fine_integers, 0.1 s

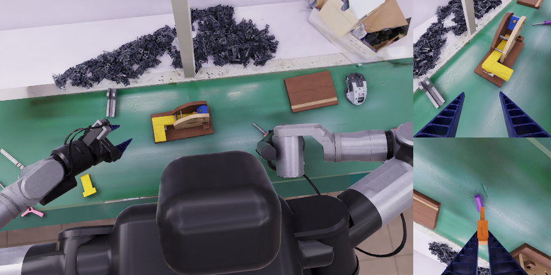R 267 -237 109, 24 -10 -97, -53 82 -22, 16. L 326 222 150, 47 -62 -62, -80 -60 0, 58. Camera 82 -11 1159, 20 -2 -98, -11 -99 0
26693,-23667,10928,-8459,28051,-2513,1566,32566,22217,15001,22630,-11305,10928,5792

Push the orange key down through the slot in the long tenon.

28077,-18286,11831,-5841,27410,-1392,0,32566,22213,15007,22630,-11309,10933,5773
